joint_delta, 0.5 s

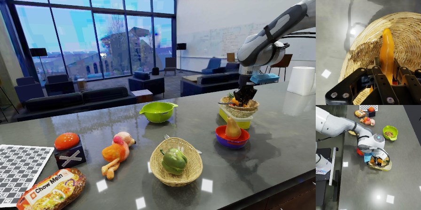R joints 2 8 -10 -121 4 129 -9, 560 -72 113, 1 0 -100, 3 100 0, 24. Camera 2 608 421, 88 -31 -35, -35 -93 -5

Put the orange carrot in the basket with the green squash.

R512416522537478379533476
